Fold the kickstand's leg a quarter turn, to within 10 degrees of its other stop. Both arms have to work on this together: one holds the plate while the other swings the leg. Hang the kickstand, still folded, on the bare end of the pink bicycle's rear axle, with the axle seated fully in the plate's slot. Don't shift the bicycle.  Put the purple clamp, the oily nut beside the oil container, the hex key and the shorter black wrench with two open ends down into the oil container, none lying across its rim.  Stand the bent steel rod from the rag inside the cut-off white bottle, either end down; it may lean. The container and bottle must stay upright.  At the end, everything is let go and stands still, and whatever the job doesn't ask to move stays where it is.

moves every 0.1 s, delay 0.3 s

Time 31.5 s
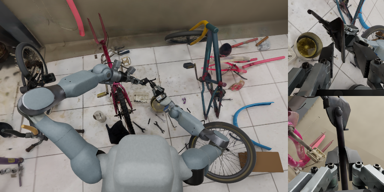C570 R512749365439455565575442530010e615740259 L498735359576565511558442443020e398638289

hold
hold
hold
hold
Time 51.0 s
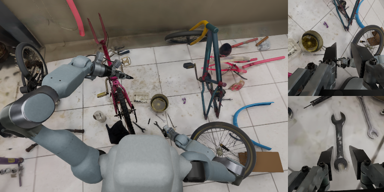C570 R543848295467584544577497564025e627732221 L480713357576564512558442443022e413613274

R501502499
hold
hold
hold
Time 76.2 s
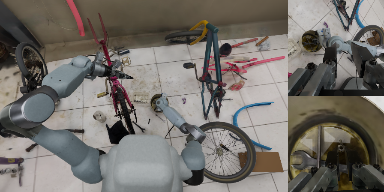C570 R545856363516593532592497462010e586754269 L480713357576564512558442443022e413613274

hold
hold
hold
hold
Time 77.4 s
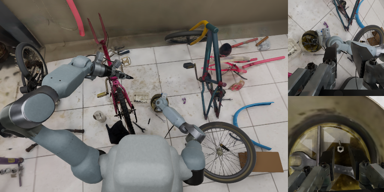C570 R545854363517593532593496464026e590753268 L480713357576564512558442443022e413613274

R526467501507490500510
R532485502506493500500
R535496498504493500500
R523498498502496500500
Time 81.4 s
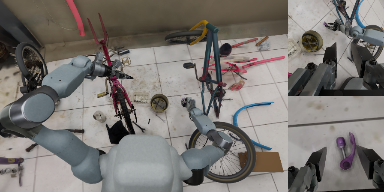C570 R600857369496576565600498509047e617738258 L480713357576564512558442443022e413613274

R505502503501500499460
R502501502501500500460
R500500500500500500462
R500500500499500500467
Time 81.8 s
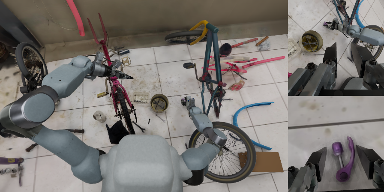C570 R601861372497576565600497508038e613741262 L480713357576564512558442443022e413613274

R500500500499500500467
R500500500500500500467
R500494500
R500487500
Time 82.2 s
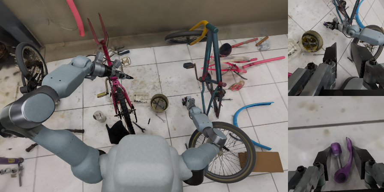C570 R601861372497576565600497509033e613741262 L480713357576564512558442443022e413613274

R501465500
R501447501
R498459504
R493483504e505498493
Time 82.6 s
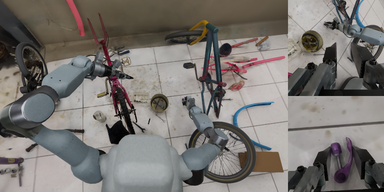C570 R601856371497577564600497508033e616738261 L480713357576564512558442443022e413613274

R495499500e498504496
hold
R501498501
hold
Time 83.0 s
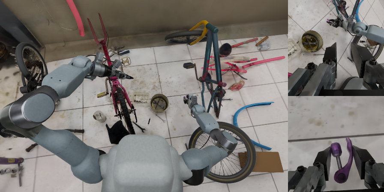C570 R600846372496576565600497509033e622733257 L480713357576564512558442443022e413613274

hold
R501499501
R501499501
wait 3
R487495497498503500490
R473491494497506500490
R459487494497506502490
R457488493497506502490
R459488493497506502490
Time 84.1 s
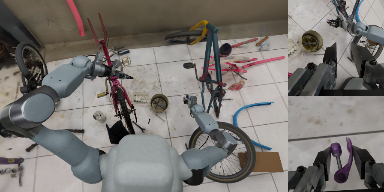C570 R597844371501578563600496503033e621734256 L480713357576564512558442443022e413613274

R459489493496507502490
R474492496498504501490
R473492497498503501490
R473492493497506500490
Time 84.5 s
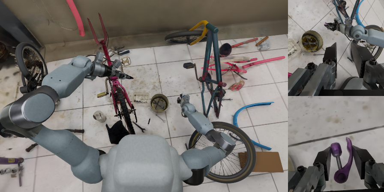C570 R583841368506581558600498493033e619737255 L480713357576564512558442443022e413613274

R459489494497506502490
R457490493497506502490
R462491493496507501490
R460492492496507501490
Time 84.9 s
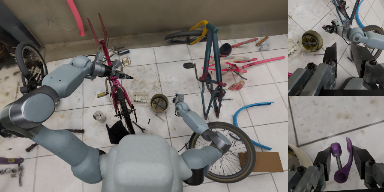C570 R571837367510584554599498486033e614741257 L480713357576564512558442443022e413613274

R460495493496507502490
R461497494496508502490
R464498495496509501490
R474511497496508501490
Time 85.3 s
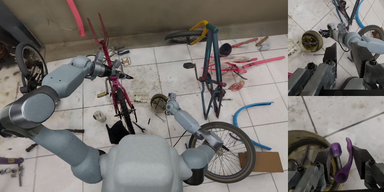C570 R556835364514587547597498475033e605748260 L480713357576564512558442443022e413613274

R486522499497507501490
R497526498496507500490
R497522498497505499490
R497512500498503500490
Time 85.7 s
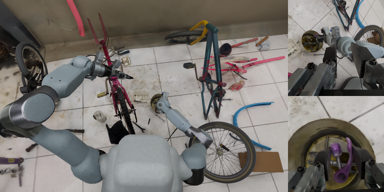C570 R545839363517589541593498464033e594753263 L480713357576564512558442443022e413613274

R500510500
R501510501
R500510501500501500490
R499509500
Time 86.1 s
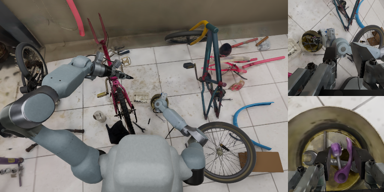C570 R544845363519591537592497460033e589755264 L480713357576564512558442443022e413613274

R498508500
R499507500
R499507500500501499490
R499506501
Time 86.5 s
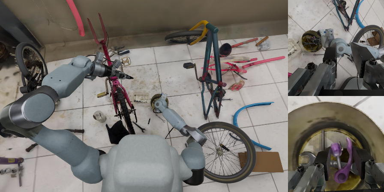C570 R545849363520591537591497459033e587756265 L480713357576564512558442443022e413613274

R499503500499500500515
R500500501500499500515
R500499501500500500513
R501500501500500500505
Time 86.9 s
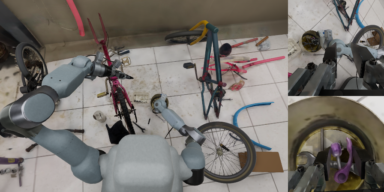C570 R544851363520591536591496458033e586756265 L480713357576564512558442443022e413613274

hold
hold
hold
hold
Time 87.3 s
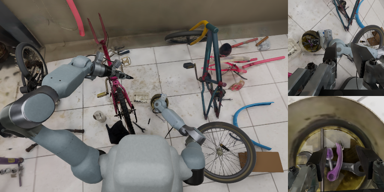C570 R544851363520591536591497458046e587756265 L480713357576564512558442443022e413613274

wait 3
R500487500
R500475500
R498456502
R498444501
R499437499
R502437497
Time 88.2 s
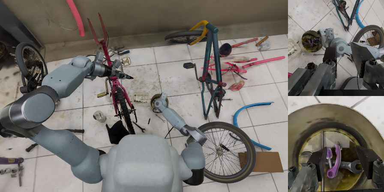C570 R545843362521591535591495458046e589755265 L480713357576564512558442443022e413613274

R506439492
R508440489
R504464493
R499486500
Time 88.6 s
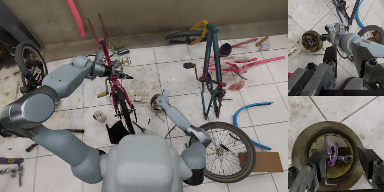C570 R547819360521591535591496458046e596752264 L480713357576564512558442443022e413613274

Re503497502
hold
hold
hold
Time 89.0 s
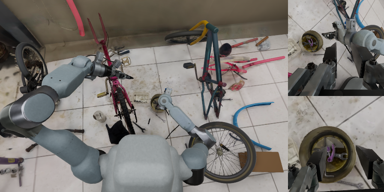C570 R548810358520591536591497458046e599751263 L480713357576564512558442443022e413613274

hold
hold
hold
hold
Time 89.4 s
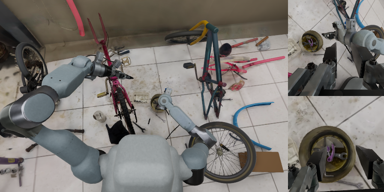C570 R548810358520591536591496458046e600750263 L480713357576564512558442443022e413613274

hold
hold
hold
hold
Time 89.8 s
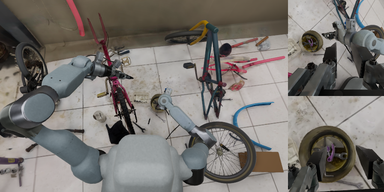C570 R548810358520591536591496458046e600750263 L480713357576564512558442443022e413613274

hold
hold
hold
hold
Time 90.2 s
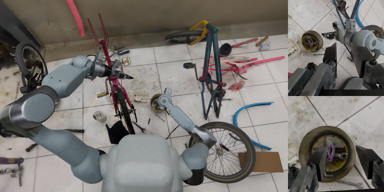C570 R548810358520591536591496458046e600750263 L480713357576564512558442443022e413613274

done
